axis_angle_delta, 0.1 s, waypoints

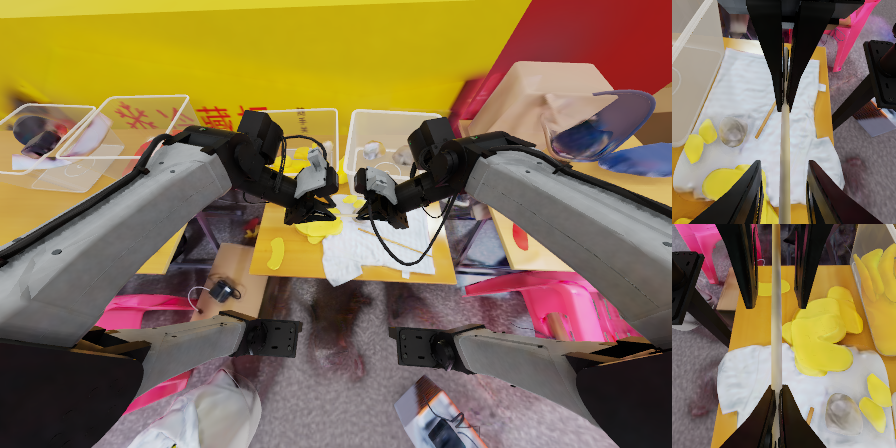R 265 -25 133, -5 75 -65, 100 4 -3, 5. L 264 46 153, 1 -77 -64, -100 -6 5, 31. Camera 57 10 509, 44 6 -90, 5 -100 -4

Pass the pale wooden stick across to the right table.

right position: 0.5 -4.9 0.0; rotation: 0.11 -0.19 -0.97 5.7; gripper: 0.0
left position: 0.3 1.1 2.8; rotation: -0.86 -0.48 -0.16 5.4; gripper: 6.2
